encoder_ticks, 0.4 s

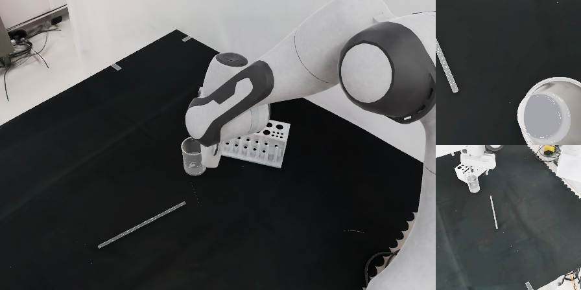R joints -34 29 23 -122 3 155 -20, 592 -96 137, 15 18 -97, 75 -66 0, 78. Camera 97 376 907, 46 -49 -74, -73 -69 0
1660,2379,2312,664,2078,3808,1817,78

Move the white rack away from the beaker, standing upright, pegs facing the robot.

1676,2376,2252,699,2048,3766,1874,78
